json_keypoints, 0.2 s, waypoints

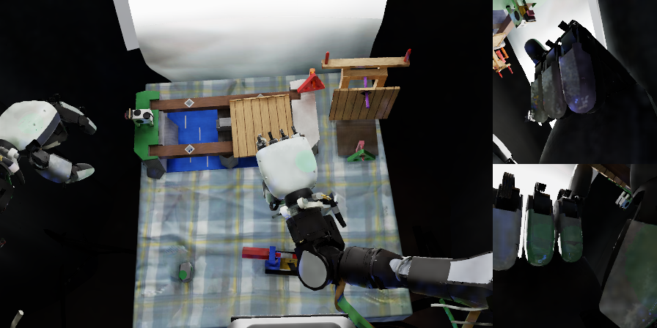R 487 12 79, 31 67 -67, -86 -11 -50, 41, tips 50 110 68, 58 46 74, 29 84 -6, 46 77 -14, 60 74 -27. L 488 322 167, 6 -75 -66, 100 1 8, 55, tips 22 -111 81, 27 -34 87, 19 -76 9, 36 -75 -1, 51 -74 -12. Camera 165 -7 924, 36 6 -93, 1 -100 -6
{"right": {"points": [450.3, -68.8, 159.4, 513.3, 15.4, 93.9, 460.8, 8.4, 63.2], "thumb": [50.4, 109.8, 67.5], "index": [57.7, 45.8, 73.8], "middle": [29.1, 84.3, -5.9], "ring": [46.2, 77.2, -14.0], "little": [60.0, 74.0, -27.1]}, "left": {"points": [480.5, 412.1, 246.3, 525.7, 322.9, 169.9, 450.4, 322.0, 163.7], "thumb": [22.3, -111.4, 80.9], "index": [27.0, -33.6, 87.3], "middle": [18.7, -76.3, 9.0], "ring": [35.7, -75.4, -0.7], "little": [51.4, -74.4, -12.0]}}

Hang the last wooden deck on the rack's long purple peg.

{"right": {"points": [453.0, -66.2, 171.1, 515.6, 18.3, 104.5, 457.8, 10.2, 72.9], "thumb": [50.5, 108.3, 67.3], "index": [57.7, 46.4, 73.7]}, "left": {"points": [481.3, 412.7, 246.1, 527.5, 323.4, 169.5, 448.1, 322.8, 163.7], "thumb": [22.6, -109.9, 80.7], "index": [27.2, -35.4, 87.0]}}
